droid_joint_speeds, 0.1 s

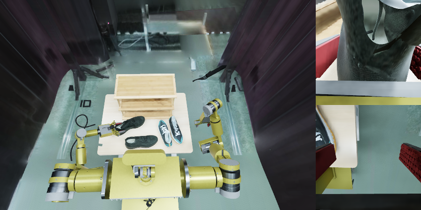R joints -59 84 -108 116 26 -143 -148, 406 -419 200, -2 2 -100, 3 -100 -2, 83. L joints -88 -94 82 -104 -56 82 72, 458 225 76, 36 -81 -47, -91 -41 0, 72. Camera -83 -35 1424, 49 -3 -87, -3 -100 2

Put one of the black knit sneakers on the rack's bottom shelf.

[0.00, 0.00, 0.00, 0.00, 0.00, 0.00, 0.00, 0.00, 0.00, -0.13, 0.09, -0.07, 0.19, -0.10, -0.14, 0.61]
